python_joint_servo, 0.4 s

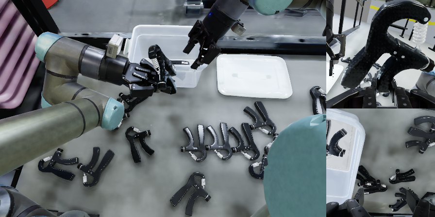R joints 89 -76 86 -85 -61 -109, 526 -50 271, -23 48 -85, -95 -28 10, 73. L joints 67 -84 128 -177 -159 -150, 380 17 327, -14 -95 -27, -96 7 26, 25. Camera 75 1 765, 47 5 -88, 5 -100 -2
right.servo_j([1.554, -1.331, 1.502, -1.485, -1.070, -1.901])
right.gripper.move(0.073)
left.servo_j([1.161, -1.472, 2.235, -3.084, -2.768, -2.609])
left.gripper.move(0.025)

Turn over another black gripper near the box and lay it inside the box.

right.servo_j([1.410, -1.631, 1.807, -1.274, -0.644, -2.339])
left.gripper.move(0.000)
